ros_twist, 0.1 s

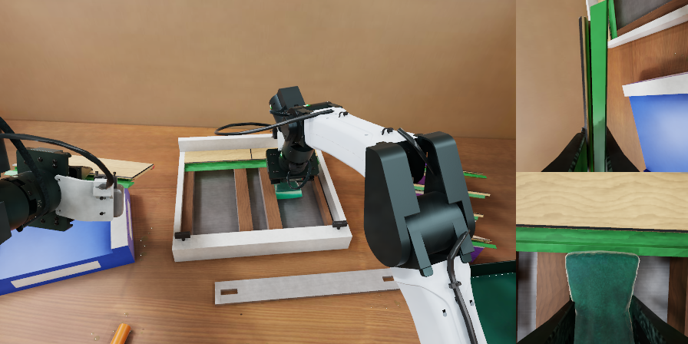R 544 -52 37, 40 7 -92, 18 -98 1, 45. L 346 272 218, 86 -10 -51, -50 7 -86, 12. Camera -19 8 590, 72 0 -69, 3 -100 3

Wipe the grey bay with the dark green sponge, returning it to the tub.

right_twist: {linear: {x: -0.003, y: 0.001, z: 0.001}, angular: {x: 0.00, y: 0.00, z: 0.00}}
right_gripper: {position: 0.034}
left_twist: {linear: {x: 0.000, y: 0.000, z: 0.000}, angular: {x: 0.00, y: 0.00, z: 0.00}}
left_gripper: {position: 0.000}
